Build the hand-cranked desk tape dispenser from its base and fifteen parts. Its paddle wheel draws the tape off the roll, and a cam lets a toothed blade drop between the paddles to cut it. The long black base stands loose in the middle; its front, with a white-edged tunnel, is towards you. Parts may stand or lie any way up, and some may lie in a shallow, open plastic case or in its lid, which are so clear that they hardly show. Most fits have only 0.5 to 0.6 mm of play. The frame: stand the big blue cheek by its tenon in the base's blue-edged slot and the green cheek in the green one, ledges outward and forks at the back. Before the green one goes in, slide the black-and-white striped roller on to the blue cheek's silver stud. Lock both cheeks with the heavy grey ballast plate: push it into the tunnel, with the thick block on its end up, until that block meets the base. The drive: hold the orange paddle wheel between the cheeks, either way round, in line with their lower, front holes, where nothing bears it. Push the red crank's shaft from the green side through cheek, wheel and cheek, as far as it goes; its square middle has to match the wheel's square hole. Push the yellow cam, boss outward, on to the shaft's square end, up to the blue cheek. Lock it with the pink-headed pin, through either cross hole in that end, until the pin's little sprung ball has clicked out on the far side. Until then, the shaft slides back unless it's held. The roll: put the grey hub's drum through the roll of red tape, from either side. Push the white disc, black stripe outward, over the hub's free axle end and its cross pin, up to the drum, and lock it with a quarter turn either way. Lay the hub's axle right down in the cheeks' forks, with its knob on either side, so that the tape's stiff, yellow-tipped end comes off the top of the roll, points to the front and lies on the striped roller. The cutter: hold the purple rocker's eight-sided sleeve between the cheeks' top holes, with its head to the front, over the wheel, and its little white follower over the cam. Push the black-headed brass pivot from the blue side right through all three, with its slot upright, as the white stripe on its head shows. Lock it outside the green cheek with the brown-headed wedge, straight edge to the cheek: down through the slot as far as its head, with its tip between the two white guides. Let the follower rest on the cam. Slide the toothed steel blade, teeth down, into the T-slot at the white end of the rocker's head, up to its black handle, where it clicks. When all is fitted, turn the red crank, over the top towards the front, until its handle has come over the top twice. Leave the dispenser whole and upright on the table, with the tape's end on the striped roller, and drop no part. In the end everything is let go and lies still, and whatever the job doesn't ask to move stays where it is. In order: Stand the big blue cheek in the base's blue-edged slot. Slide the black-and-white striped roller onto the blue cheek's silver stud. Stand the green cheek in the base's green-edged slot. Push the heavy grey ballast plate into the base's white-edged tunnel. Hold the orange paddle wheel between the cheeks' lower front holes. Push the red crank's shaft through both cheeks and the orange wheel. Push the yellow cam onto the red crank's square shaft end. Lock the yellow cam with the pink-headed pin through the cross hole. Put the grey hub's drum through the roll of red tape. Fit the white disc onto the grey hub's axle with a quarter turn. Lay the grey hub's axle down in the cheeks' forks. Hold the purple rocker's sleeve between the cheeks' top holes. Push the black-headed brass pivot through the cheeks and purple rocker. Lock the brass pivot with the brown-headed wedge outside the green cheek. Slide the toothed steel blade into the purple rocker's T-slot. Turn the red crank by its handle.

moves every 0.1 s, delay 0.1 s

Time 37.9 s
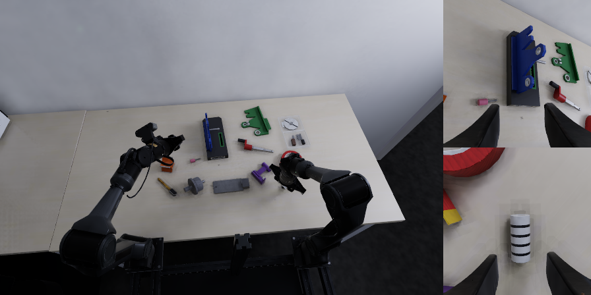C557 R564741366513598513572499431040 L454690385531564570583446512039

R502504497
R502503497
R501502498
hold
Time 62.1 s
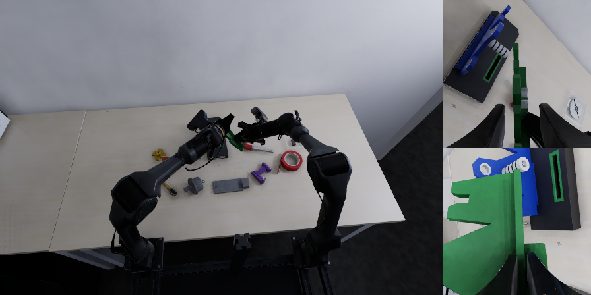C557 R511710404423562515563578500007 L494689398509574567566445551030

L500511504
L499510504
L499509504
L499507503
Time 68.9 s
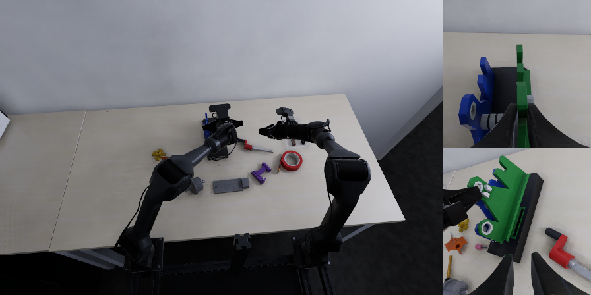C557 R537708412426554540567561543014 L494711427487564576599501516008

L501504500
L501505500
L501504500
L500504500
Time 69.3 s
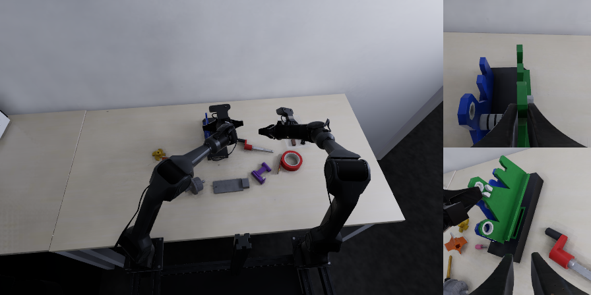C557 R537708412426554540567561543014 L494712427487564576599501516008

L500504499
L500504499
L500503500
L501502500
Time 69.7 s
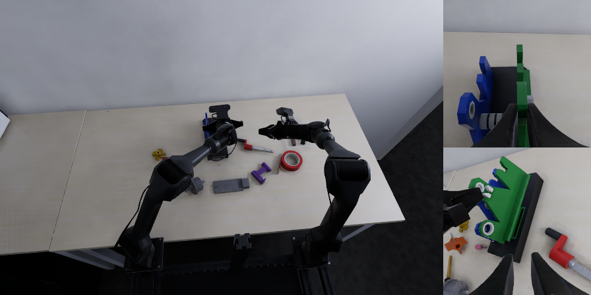C557 R537708412426554540567561543014 L494712427487564576599501516008

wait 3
L501502500
L500502500
L501503500
L501503500
L501504500
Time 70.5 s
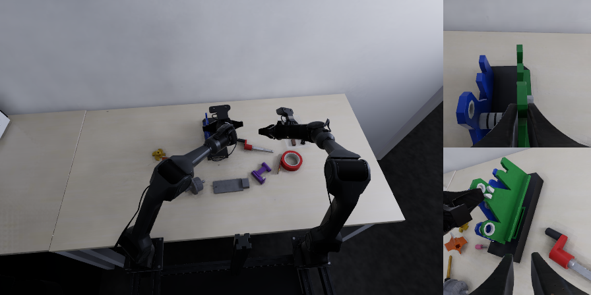C557 R537708412426554540567561543014 L494713427487564576599501516008

L500504499
L500505499
L500506499
L500505499
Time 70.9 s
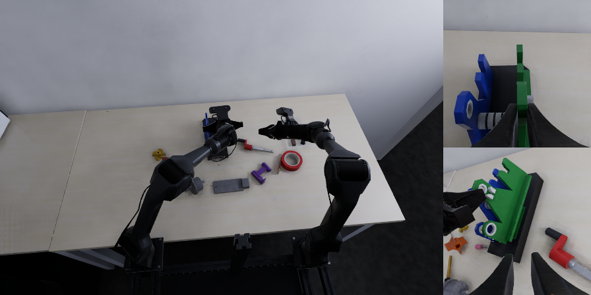C557 R537708412426554540567561543014 L494714427487564576599501516008

L500504499
L500503499
L500503499
L500503499
L500503499
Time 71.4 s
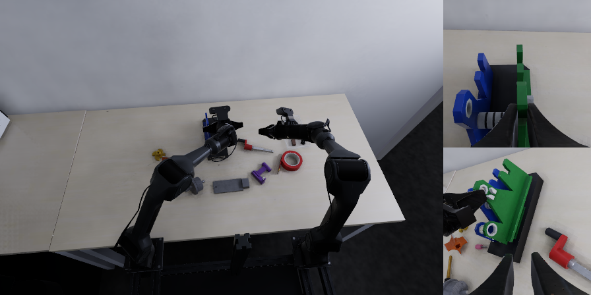C557 R537708412426554540567561543014 L494715427487564576599501516008

hold
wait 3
L500503500
L500506500
L500509500
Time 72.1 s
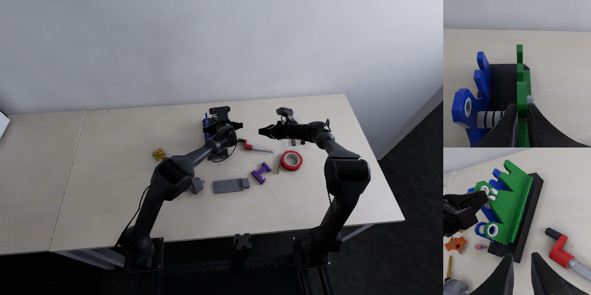C557 R537708412426554540567561543014 L494715427487564576599501516008

L500509500
L500507500
L500506499
L499506499
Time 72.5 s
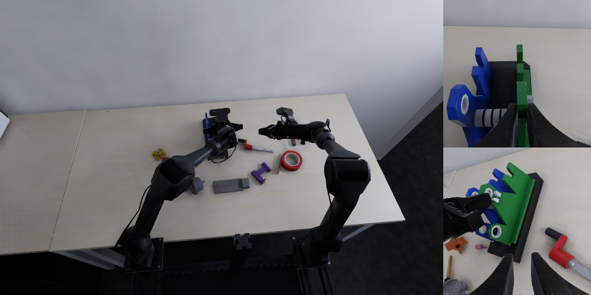C557 R537708412426554540567561543014 L494718427487564576599501516008

L499506500
L499504500
L499503500
L499503500
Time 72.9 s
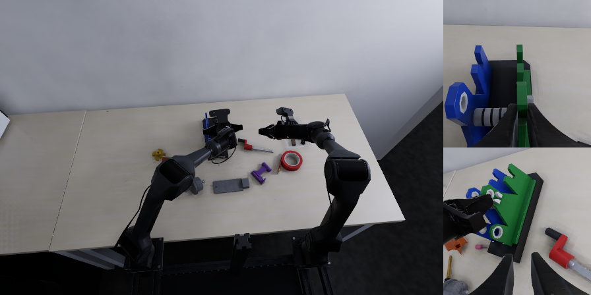C557 R537708412426554540567561543014 L494718427487563576599500516008

L499503500
L500503500
L500503500
L500503500
L499502500
L500502500
L500502500
L500502500
L499502500
hold
L500502500
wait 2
L500501499500500500514
L501500499500500500507
hold
L500495499
L500495499
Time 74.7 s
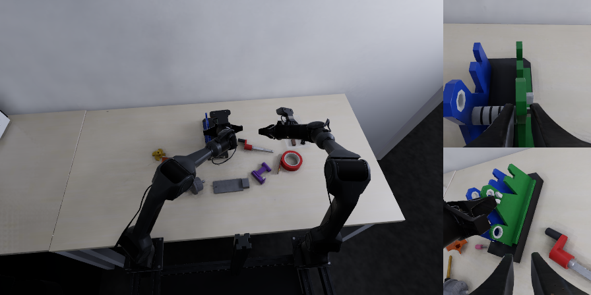C557 R537708412426554540567561543014 L494720427487564576599501516015

L500495499
L500495499
L500495500
L500495500
L500495500
L500496500
L501497500
L500499500
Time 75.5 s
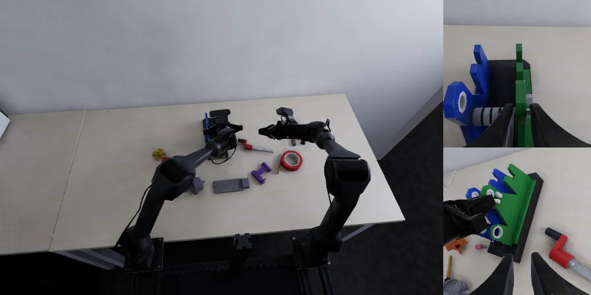C557 R537708412426554540567561543014 L494719427487563576599501516015

hold
hold
R497506494490504503540 L501495494
R494513487480508506540 L502491488
R491519478467514509535 L501485479499500500500
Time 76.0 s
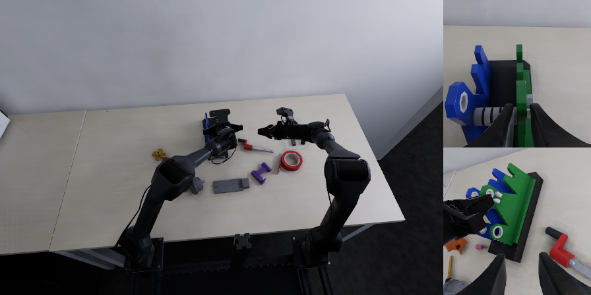C557 R537709411426555539567565536046 L494717426488563577599500516015

R490523472460516510516 L500481473498500499500
R489523467456518510505 L488483466490499493500
R490522465455519510500 L477485462484499487500
R491521463454520508500 L472488462481500481500
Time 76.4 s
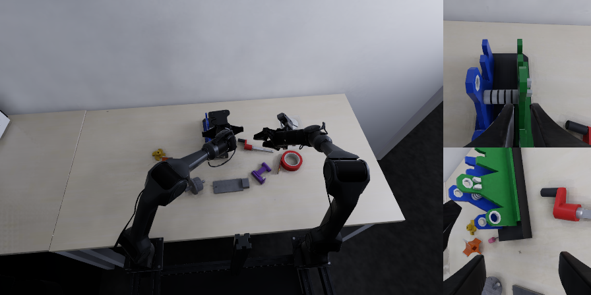C557 R535716402427562528562578488061 L493711415492570571599495516015

R491520462454521507500 L470488467481500476500
R492520461454522505500 L477487473486501476500
R493520460454523503500 L484485477490501477500
R493521459455523501500 L493490486495501485500
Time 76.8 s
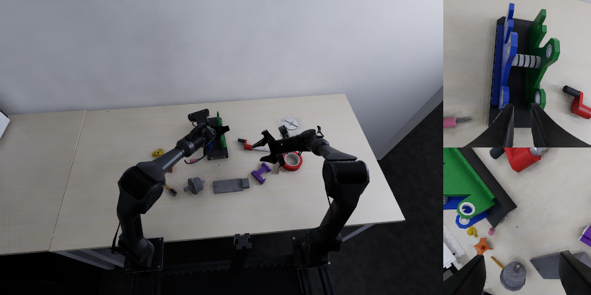C557 R533721392429568516550565443061 L484706406508581559595476521015

R494521458455524500500 L499495494499501492500
R492524458457524498500
R490526459458524496500 L502501502
R486529465466520496500 L502500502
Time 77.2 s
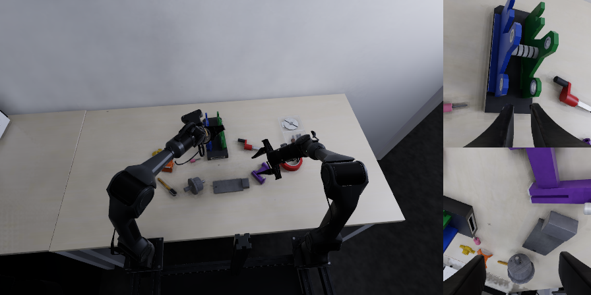C557 R531729378433574500525523406061 L483704403516581556592467521015

R483533471473516495500 L501500502
R482533481484509496500 L501500502
R482531489491505497500
R488520495495503499500
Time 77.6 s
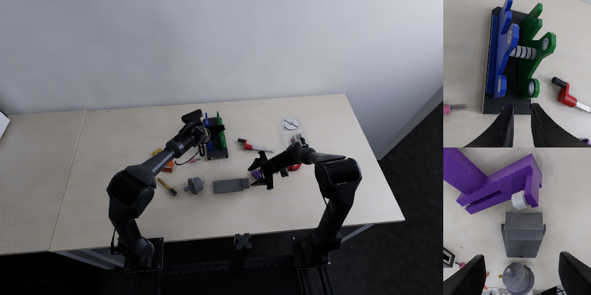C557 R526737371436576493514502401061 L483704403517581557592467520015

R493512497497501499500
R497507497
R499506497
R499505497
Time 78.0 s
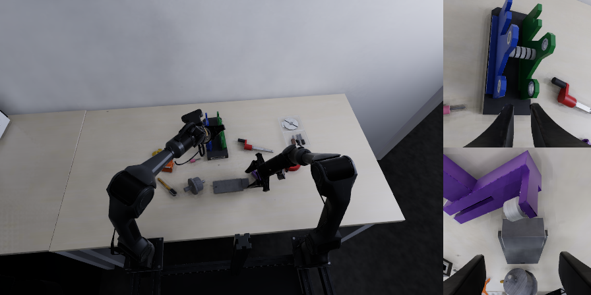C557 R524739371436576493512501401061 L483704403517580557592467520015

R499505497
R499504497
R499503498
hold
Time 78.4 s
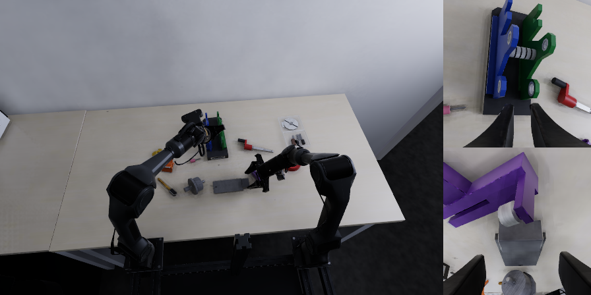C557 R524740370436577492513500401061 L483704403517580557592467520015

hold
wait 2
R497504500
R494508500
R494507500
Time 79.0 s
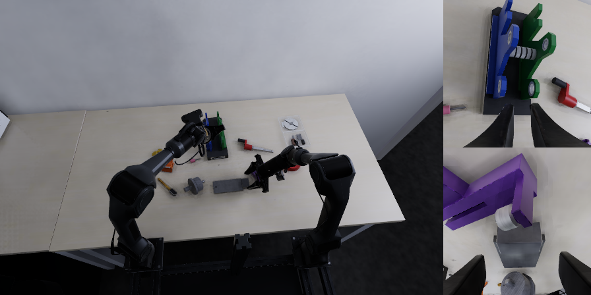C557 R524741369437577491513499401061 L483704403516581557592467521015

R493506501
R493505501
R493505501
R493505501
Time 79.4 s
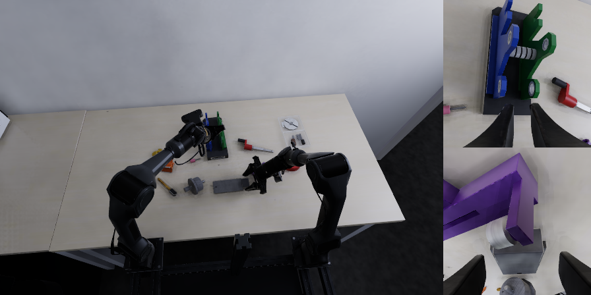C557 R522743369437577491513499401061 L483704403516581557592467521015

R494505501
R494505501
R495503501
R497501501
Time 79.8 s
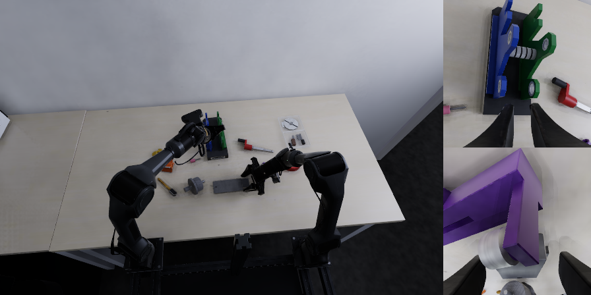C557 R520745369437577491513499401061 L483704403516581557592467521015

R498499501
hold
hold
hold
R499499501500500501460
